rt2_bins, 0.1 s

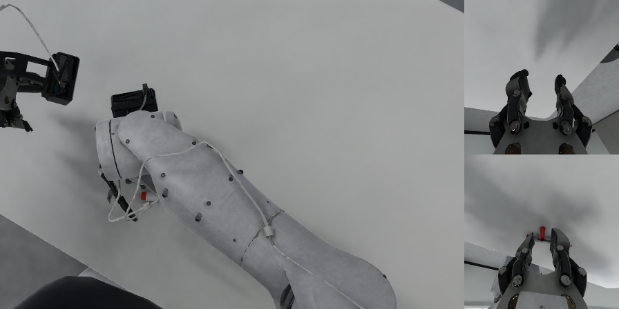R 287 159 27, -1 1 -100, 67 -75 -1, 33. L 271 389 83, 0 -21 -98, -90 -42 9, 48. Camera 218 -14 1045, 15 9 -98, 50 -87 0

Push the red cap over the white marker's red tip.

0 128 128 127 128 128 128 186 128 128 128 128 128 128 152
